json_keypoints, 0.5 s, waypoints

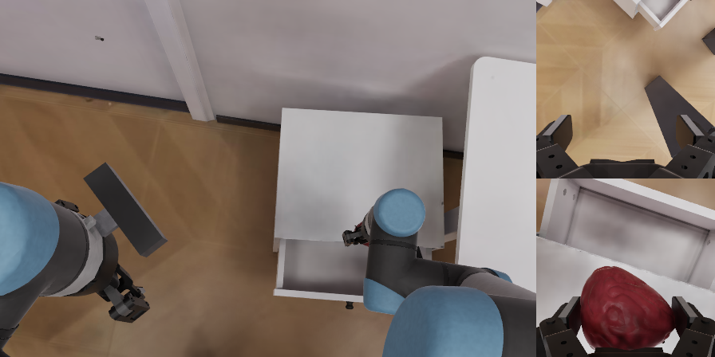R 481 -128 -75, 0 -5 -100, -39 92 -5, 70. L 328 256 381, 0 0 -100, -67 -74 0, 85. Camera 320 69 989, 23 4 -97, 16 -99 0
{"right": {"points": [481.0, -121.4, 45.1, 498.5, -169.1, -72.6, 463.4, -86.5, -76.9]}, "left": {"points": [327.9, 255.5, 500.9, 292.8, 216.9, 380.7, 362.8, 295.1, 381.0]}}

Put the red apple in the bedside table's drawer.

{"right": {"points": [427.1, -54.5, -64.7, 431.6, -88.2, -182.4, 424.6, -39.2, -186.2]}, "left": {"points": [327.9, 255.5, 500.7, 292.7, 216.9, 380.6, 362.8, 295.1, 380.9]}}
